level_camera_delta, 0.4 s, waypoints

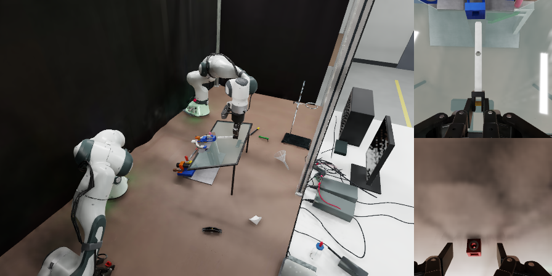R -457 1105 520, 32 70 64, -89 -1 46, 62. L 179 842 1162, 0 100 0, 31 0 95, 18. Camera 1122, 0 60 80, 100 0 0

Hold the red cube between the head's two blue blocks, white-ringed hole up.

R502501499499501499460 L500500500500500500483
